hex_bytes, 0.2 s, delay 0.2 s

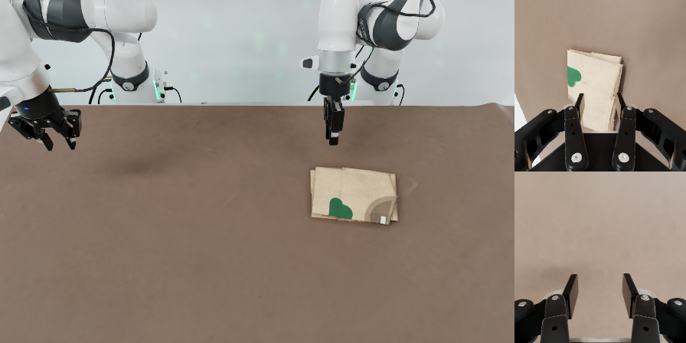R -419 674 572, 1 100 0, -100 1 -6, 46. L 206 757 675, 4 86 -50, 1 50 86, 47. Camera 877, 2 80 60, 100 -2 0

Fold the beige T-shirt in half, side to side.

8008008008008008007988278E16B462A7FE802790
